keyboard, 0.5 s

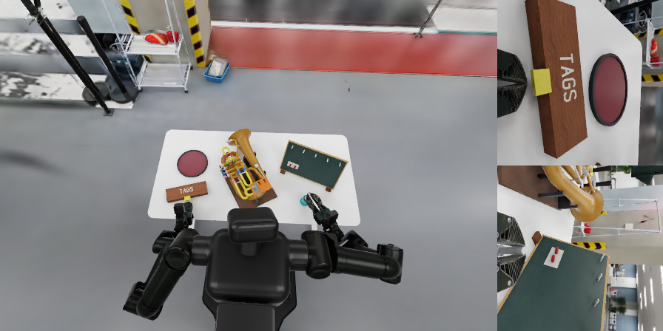R 317 1297 508, -37 18 91, 92 -1 38, 10. L -353 1395 495, -7 57 82, 100 1 8, 0. Camera 1415, -1 88 47, 100 1 0

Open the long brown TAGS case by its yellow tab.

R> f1 x10 L> a5 r36 w21 k3
